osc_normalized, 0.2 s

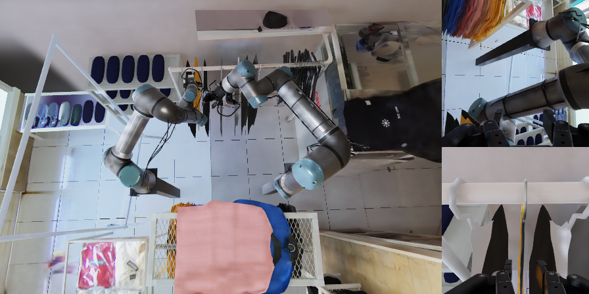R -729 -176 -77, -71 0 -71, 0 100 -1, 34. L -327 -55 379, 12 -57 -81, 0 -82 57, 53. Camera 200 -12 1492, -26 1 -96, 4 100 0

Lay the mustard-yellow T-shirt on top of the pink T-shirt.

[-0.017, 0.001, -0.015, 0.000, 0.000, 0.000, 0.24, 0.000, 0.000, 0.000, 0.000, 0.000, 0.000, -0.20]
